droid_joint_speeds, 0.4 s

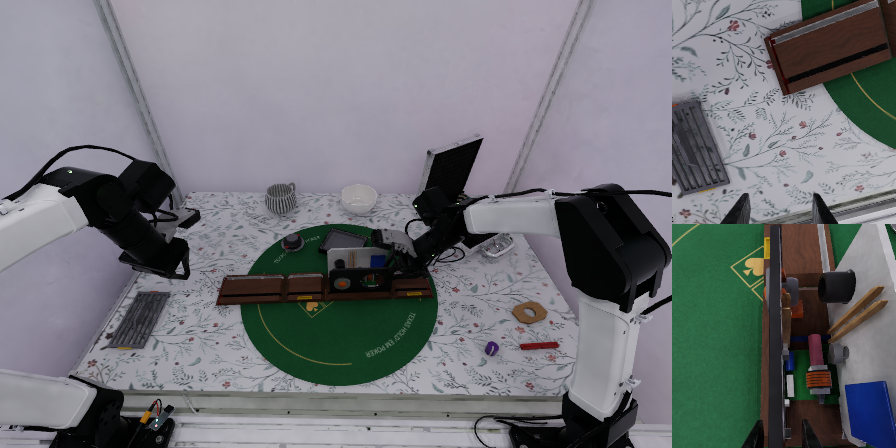R joints 27 113 77 -33 -40 -58, 334 -110 77, -4 69 -72, 100 5 0, 22. L joints -17 73 69 -71 1 -2, 240 325 179, 24 -9 -97, -27 -96 2, 36. Camera -167 -1 655, 76 2 -65, 2 -100 0

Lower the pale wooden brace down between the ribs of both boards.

[0.00, 0.01, 0.00, 0.01, 0.00, 0.00, 0.76, 0.00, 0.00, 0.00, 0.00, 0.00, 0.00, 0.62]
